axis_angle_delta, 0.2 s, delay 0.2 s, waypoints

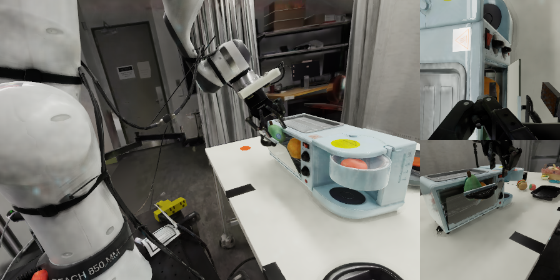R 563 110 222, 20 -47 -86, -88 30 -37, 57. Camera 98 -332 433, 40 86 -32, 87 -47 -17

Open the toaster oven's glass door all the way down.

position: 0.1 -2.3 -5.0; rotation: 0.71 0.17 -0.69 1.0; gripper: 3.7
